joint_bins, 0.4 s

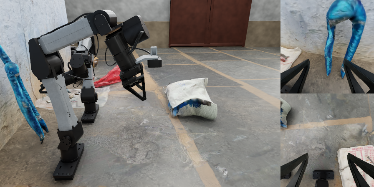R joints -13 78 100 -85 -6 -11, 279 -258 317, 45 0 -89, -1 -100 -1, 98. L joints -85 60 45 -32 68 49, -136 -35 254, -90 -34 -28, -33 94 -8, 85. Camera 256 -922 554, 2 94 -35, 100 -3 0

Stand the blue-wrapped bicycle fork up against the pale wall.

128 128 128 128 128 128 255 127 127 127 129 127 125 223
